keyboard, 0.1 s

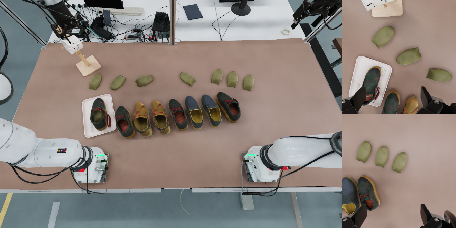R 578 433 572, 4 100 -4, 100 -4 6, 88. L -494 527 623, 2 100 -9, 81 4 59, 88. Camera 931, -1 94 35, 100 1 0

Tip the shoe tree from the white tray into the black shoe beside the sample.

L> d5 f16 w6 k1 q5
